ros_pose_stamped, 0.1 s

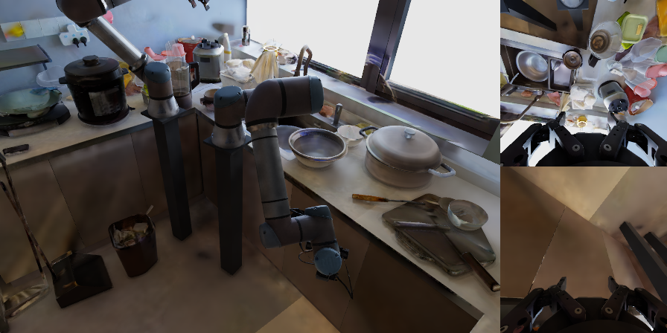R -123 -784 -72, 72 26 -64, -33 94 1, 87. L 371 266 525, 50 -2 -87, 4 100 0, 88. Camera -960 -1035 897, 65 47 -60, 60 -80 2
right_pose: {position: {x: -0.1232, y: -0.7835, z: -0.0723}, orientation: {x: -0.152, y: 0.893, z: 0.075, w: 0.418}}
right_gripper: {position: 0.0873}
left_pose: {position: {x: 0.3707, y: 0.2661, z: 0.5250}, orientation: {x: 0.017, y: 0.966, z: -0.006, w: 0.256}}
left_gripper: {position: 0.0875}

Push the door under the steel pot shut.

right_pose: {position: {x: -0.1261, y: -0.7845, z: -0.0701}, orientation: {x: -0.154, y: 0.893, z: 0.073, w: 0.416}}
left_pose: {position: {x: 0.3707, y: 0.2661, z: 0.5251}, orientation: {x: 0.017, y: 0.966, z: -0.006, w: 0.256}}
left_gripper: {position: 0.0876}
